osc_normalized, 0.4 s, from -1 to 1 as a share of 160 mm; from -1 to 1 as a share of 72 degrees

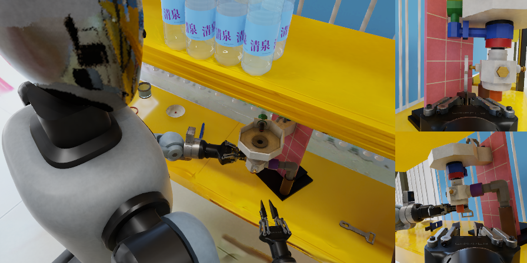R 417 -82 85, 50 86 9, 86 -48 -15, 26. L 506 65 106, 67 -74 1, -74 -67 0, 6. Camera -61 -361 924, 42 56 -71, 80 -60 0

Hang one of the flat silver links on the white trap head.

[0.000, 0.000, 0.000, 0.000, 0.000, 0.000, 0.49, -0.017, -0.014, -0.003, 0.000, 0.000, 0.000, 1.00]
